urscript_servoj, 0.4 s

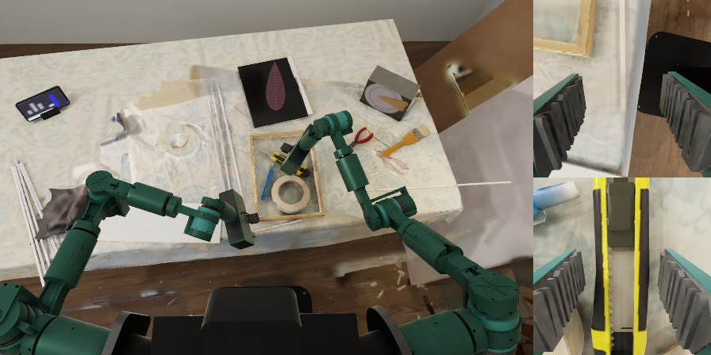R joints -46 93 85 -60 11 92 -36, 548 -107 34, 13 21 -97, 85 -52 0, 45. L joints 14 84 2 -99 -67 75 -33, 308 29 61, 6 -26 -96, -97 -24 0, 47. Camera 2 -15 1155, 40 -1 -92, -1 -100 1
servoj([-0.7975, 1.6174, 1.4811, -1.0472, 0.1964, 1.6132, -0.6230]) # right
rq_move(110) # right
servoj([0.2440, 1.4667, 0.0305, -1.7266, -1.1675, 1.3089, -0.5839]) # left
rq_move(104) # left

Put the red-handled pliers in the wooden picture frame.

servoj([-0.7734, 1.6174, 1.4841, -1.0744, 0.1989, 1.6648, -0.6104]) # right
rq_move(113) # right
rq_move(106) # left
